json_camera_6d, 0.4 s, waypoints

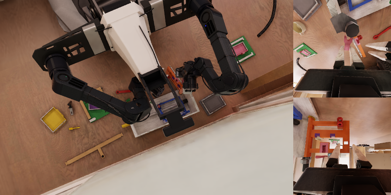R 96 -135 1389, 59 -29 75, -56 -82 12, 33. L 195 -111 1345, 0 13 99, -100 -2 0, 13. Camera 1494, 0 -15 -99
{"right": {"position": [0.096, -0.135, 1.389], "rotation": [-0.588, 0.487, 0.646, -0.556, -0.823, 0.115], "gripper": 0.033}, "left": {"position": [0.195, -0.111, 1.345], "rotation": [-0.015, 0.991, -0.132, -1.000, -0.016, -0.001], "gripper": 0.013}}

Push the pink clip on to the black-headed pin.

{"right": {"position": [0.096, -0.135, 1.389], "rotation": [-0.587, 0.487, 0.647, -0.556, -0.823, 0.115], "gripper": 0.034}, "left": {"position": [0.196, -0.101, 1.343], "rotation": [-0.002, 0.989, -0.145, -1.000, -0.002, -0.003], "gripper": 0.000}}
